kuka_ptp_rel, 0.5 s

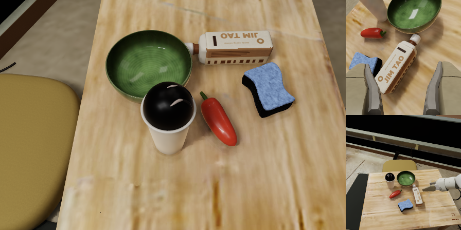R joints -58 73 93 64 -38 72 -27, 553 -229 164, 39 60 -70, 62 -73 -28, 104. Camera 661 308 559, 2 -47 -88, -100 -6 0

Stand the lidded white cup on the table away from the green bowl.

PTP_REL {A1 8.25, A2 18.05, A3 8.34, A4 6.61, A5 -7.56, A6 -21.33, A7 -19.86}
